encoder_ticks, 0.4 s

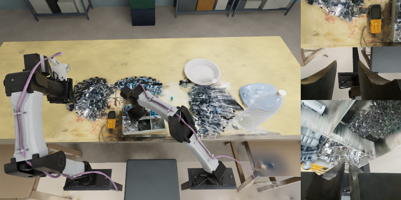R joints 49 142 132 -79 -5 99, 283 93 63, -6 6 -100, -77 -64 0, 7. L joints 10 86 111 -88 5 11, 277 350 316, 46 -1 -89, -3 -100 0, 35. Camera -86 -16 895, 53 1 -85, -1 -100 -2
2606,3669,3548,1151,1993,3176,7,2165,3028,3309,1050,2109,2168,35

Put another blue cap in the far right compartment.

2605,3668,3548,1152,1993,3176,19,2165,3028,3309,1050,2109,2168,35
